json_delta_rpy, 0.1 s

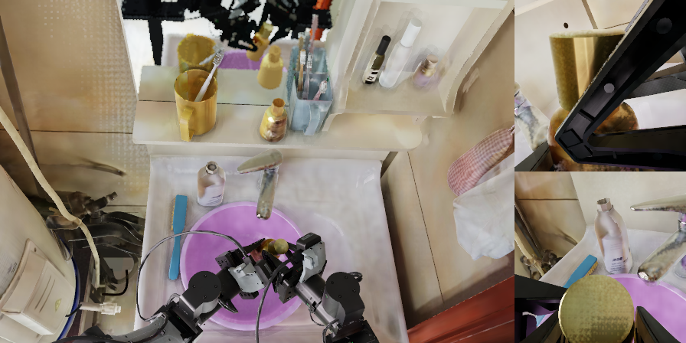R 307 -92 200, 79 58 -22, 54 -82 -21, 45. L 315 -75 171, 65 -75 -9, -72 -58 -38, 46. Camera -8 28 1058, 50 -9 -86, -3 -100 9

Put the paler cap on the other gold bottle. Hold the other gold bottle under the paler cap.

{"right": {"position": {"x": -2.9, "y": -1.9, "z": -1.2}, "rotation": {"roll": -4.4, "pitch": 4.8, "yaw": 2.3}, "grip": 0.51}, "left": {"position": {"x": -0.4, "y": -0.7, "z": 0.7}, "rotation": {"roll": 0.0, "pitch": 0.0, "yaw": 0.2}, "grip": 0.34}}
